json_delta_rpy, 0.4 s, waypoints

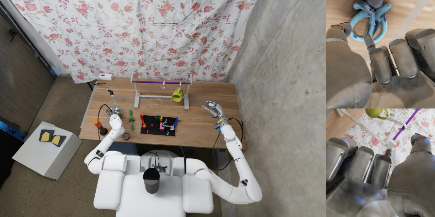R 487 -317 348, 42 86 -28, -81 49 30, 43, tips -66 -135 238, -61 -188 238, -29 -143 139, -8 -144 135, 11 -149 126. L 556 394 40, 15 -9 -99, 56 83 1, 26, tips -64 149 220, -63 185 221, -33 154 124, -12 156 120, 8 162 113. Camera -193 -43 1420, 51 2 -86, 5 -100 0

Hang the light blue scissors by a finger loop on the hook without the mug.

{"right": {"position": {"x": 0.1, "y": -0.1, "z": 0.0}, "grip": 0.47, "thumb": {"thumb_x": 0.1, "thumb_y": -0.4, "thumb_z": 0.0}, "index": {"index_x": 0.0, "index_y": 0.1, "index_z": 0.0}, "ring": {"ring_x": -0.1, "ring_y": -0.1, "ring_z": -0.2}}, "left": {"position": {"x": 2.3, "y": -3.1, "z": -17.6}, "rotation": {"roll": -0.7, "pitch": -0.1, "yaw": -0.6}, "grip": 0.26, "thumb": {"thumb_x": -0.2, "thumb_y": -0.2, "thumb_z": 0.1}, "index": {"index_x": 0.2, "index_y": -0.6, "index_z": -0.1}}}
